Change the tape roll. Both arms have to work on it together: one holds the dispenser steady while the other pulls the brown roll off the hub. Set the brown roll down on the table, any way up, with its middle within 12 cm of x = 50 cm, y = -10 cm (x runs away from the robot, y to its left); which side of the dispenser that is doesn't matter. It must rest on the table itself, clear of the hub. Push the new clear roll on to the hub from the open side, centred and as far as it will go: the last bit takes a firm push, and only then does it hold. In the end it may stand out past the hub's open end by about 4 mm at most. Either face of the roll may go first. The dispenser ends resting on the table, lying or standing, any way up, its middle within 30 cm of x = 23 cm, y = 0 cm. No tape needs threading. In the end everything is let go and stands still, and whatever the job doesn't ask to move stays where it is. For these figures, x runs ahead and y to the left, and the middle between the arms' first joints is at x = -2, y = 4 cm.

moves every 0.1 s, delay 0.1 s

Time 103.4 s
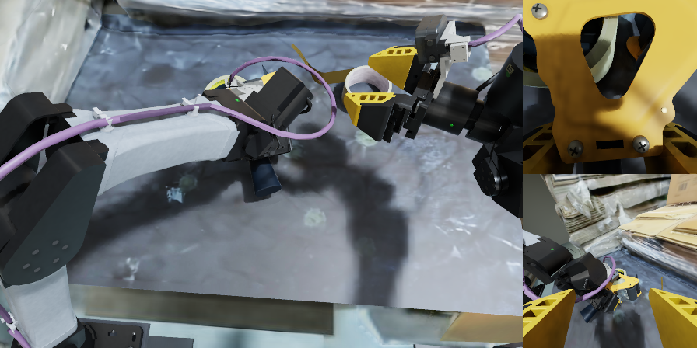C567 R527607328414509550551522583081 L490662335500588548599492515061

L473504506503494511490
L474503506503494510490
L474503506503494510490
L474503506503494510528
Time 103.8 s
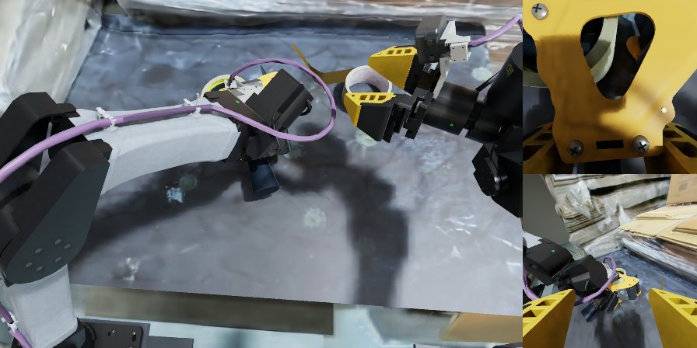C567 R527607328414509550551522583081 L490662335499588548599493515061

L474503506503494510528
L475503506503494510524
L481501505503495509500
L482501504503496508500
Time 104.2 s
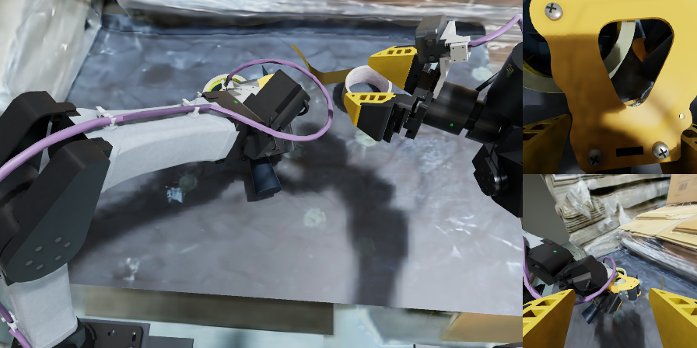C567 R527607328414509550551522583081 L487662336496587549599495516087

L485501503502496507500
L489501501501497505500
L495486497500498504500
L499472493500498504500
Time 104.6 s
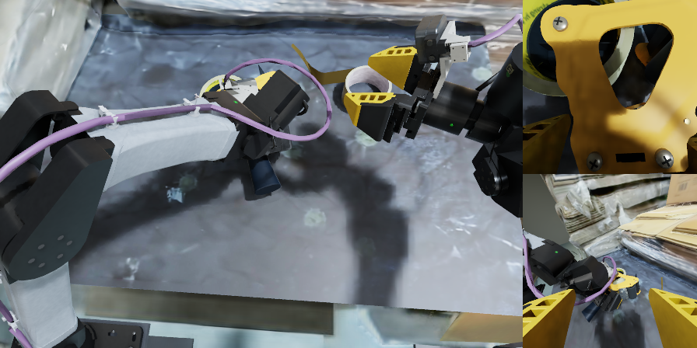C567 R527607328414509550551522583081 L486662337493586551598497518088

L504458491500498504500
L511447489
L519437489
L523432488504501497500
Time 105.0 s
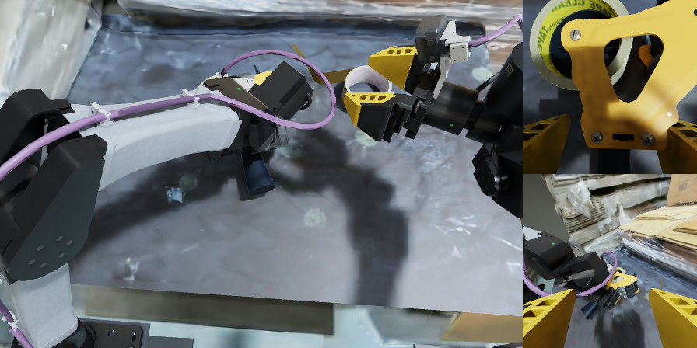C567 R527607328414509550551522583081 L484657336485587548597505522088

L520443489503502496500
L516456490503502495500
L511467492503502495500
L513472493503503495500
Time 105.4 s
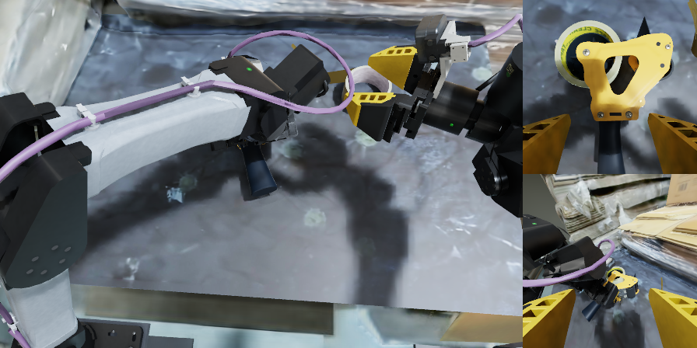C567 R527607328414509550551522583081 L486648335482586548597507523088

L515472495503504494500
L516472495504504493500
L516474496504504493500
L513482497502503494500
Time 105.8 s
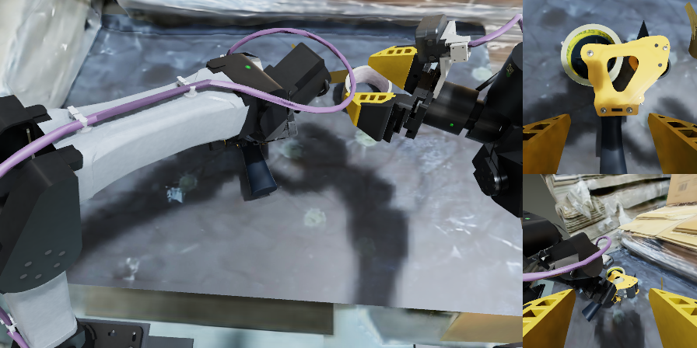C567 R527607328414509550551522583081 L486645334483585549597506523088

L508493499500502497500
L503503499
L501507498
L501506498
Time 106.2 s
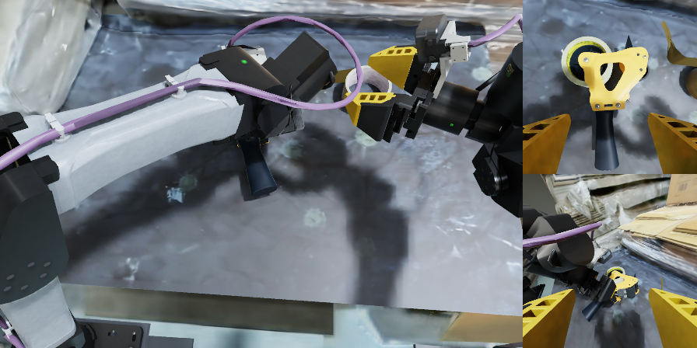C567 R527607328414509550551522583081 L489640334488584552598501521088

L501506499
L501505499
L500505500
L500505500
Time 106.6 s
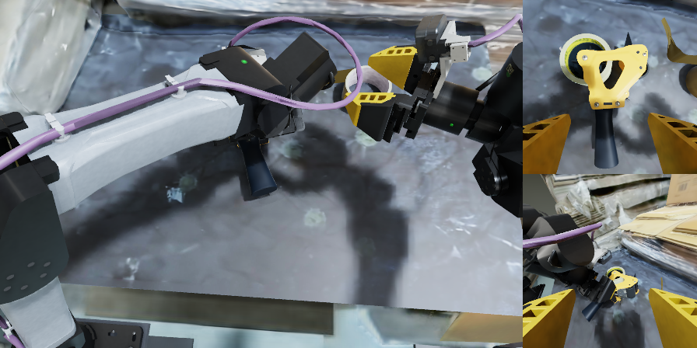C567 R527607328414509550551522583081 L489640333488585551598501521088

L500504500
L500504501
L500504501
L500504501
L500503500
hold
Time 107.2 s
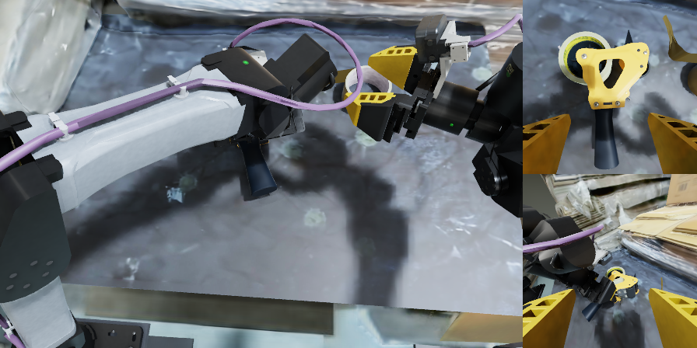C567 R527607328414509550551522583081 L489641333488586550598501521088

hold
hold
hold
hold
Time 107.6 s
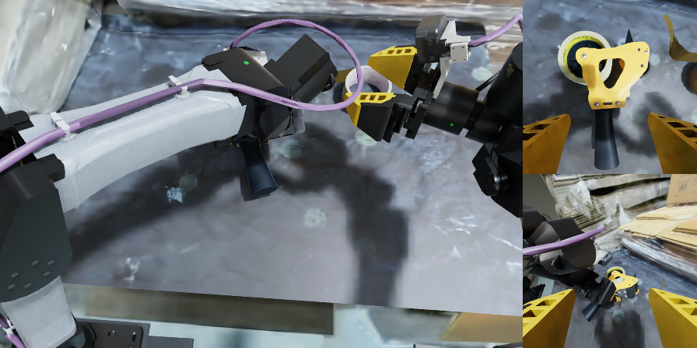C567 R527607328414509550551522583081 L489641333488586550598502521088

hold
hold
hold
hold
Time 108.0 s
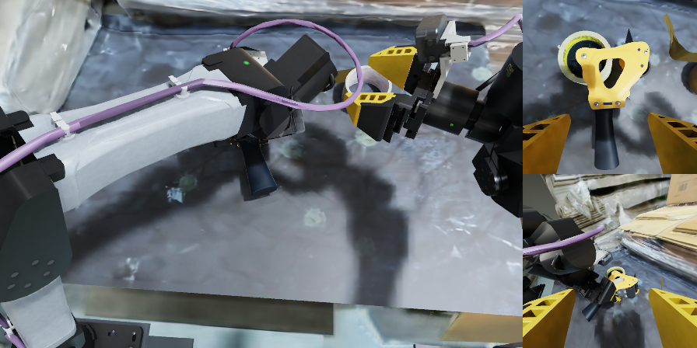C567 R527607328414509550551522583081 L489641333488586550598502521088

hold
hold
hold
hold
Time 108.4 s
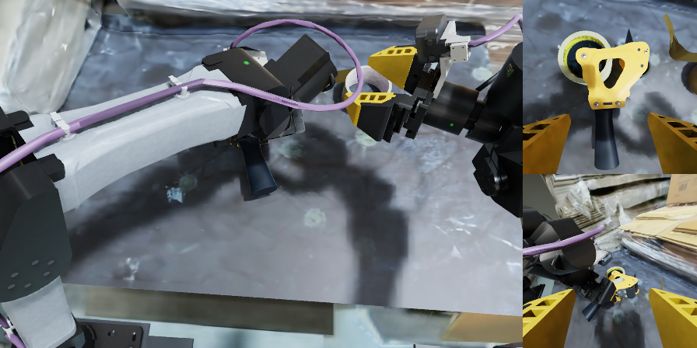C567 R527607328414509550551522583081 L489641333488586550598502521088

done
